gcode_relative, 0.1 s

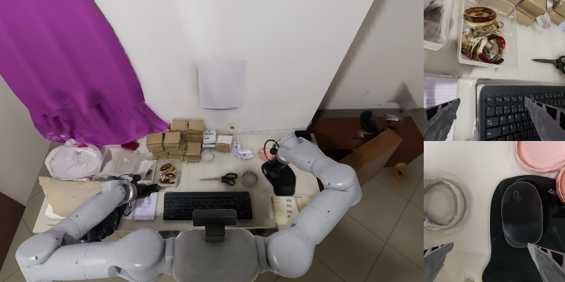R 463 -308 87, 6 13 -99, 45 -89 -9, 76. L 347 268 121, 39 -46 -80, -1 -87 49, 67. Camera -134 13 1246, 56 -1 -83, -2 -100 0

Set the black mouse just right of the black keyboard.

T1 G91 G1 X5.2 Y-3.4 Z0.1 A-1.1 B0.1 C0.9 S77.1
T2 G91 G1 X0.4 Y0.8 Z0.7 A0.0 B0.0 C0.0 S68.3
